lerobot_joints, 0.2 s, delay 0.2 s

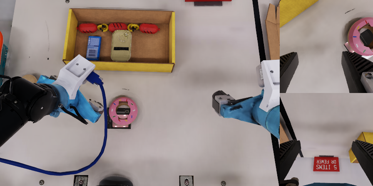R joints 4 60 -43 0 45 1, 271 -266 286, 53 3 -85, -6 100 0, 95. L joints -30 87 -54 -2 43 7, 284 122 212, 26 -17 -95, -58 -82 -1, 71. Camera 122 -29 834, 27 1 -96, 0 -100 -1
{"right_j1.pos": 3.5, "right_j2.pos": 60.5, "right_j3.pos": -42.8, "right_j4.pos": 0.0, "right_j5.pos": 45.1, "right_j6.pos": 0.5, "right_grip.pos": 99, "left_j1.pos": -30.3, "left_j2.pos": 86.9, "left_j3.pos": -53.5, "left_j4.pos": -2.0, "left_j5.pos": 43.4, "left_j6.pos": 6.9, "left_grip.pos": 74}

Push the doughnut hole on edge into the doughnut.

{"right_j1.pos": 3.8, "right_j2.pos": 60.6, "right_j3.pos": -43.0, "right_j4.pos": -0.1, "right_j5.pos": 44.4, "right_j6.pos": 0.9, "right_grip.pos": 100, "left_j1.pos": -25.0, "left_j2.pos": 84.0, "left_j3.pos": -51.3, "left_j4.pos": 16.3, "left_j5.pos": 43.7, "left_j6.pos": -28.5, "left_grip.pos": 73}
